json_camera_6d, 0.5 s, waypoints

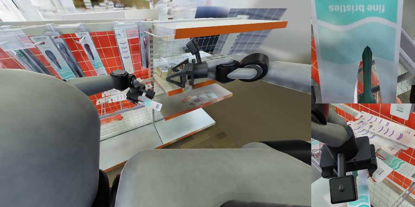R 71 -128 402, -88 -4 47, 38 -66 65, 89. L -110 -28 585, 0 53 85, -34 80 -49, 72. Base. Camera 1222, 0 -69 -72
{"right": {"position": [0.071, -0.128, 0.402], "rotation": [-0.290, -0.747, -0.599, 0.378, -0.664, 0.645], "gripper": 0.089}, "left": {"position": [-0.110, -0.028, 0.585], "rotation": [0.940, 0.289, -0.179, -0.340, 0.800, -0.495], "gripper": 0.072}, "base": [0.000, 0.000, 0.000]}

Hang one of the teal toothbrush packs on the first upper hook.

{"right": {"position": [0.071, -0.128, 0.402], "rotation": [-0.289, -0.747, -0.599, 0.377, -0.664, 0.645], "gripper": 0.089}, "left": {"position": [-0.111, -0.028, 0.588], "rotation": [0.940, 0.292, -0.177, -0.342, 0.803, -0.488], "gripper": 0.071}, "base": [0.000, 0.000, 0.001]}
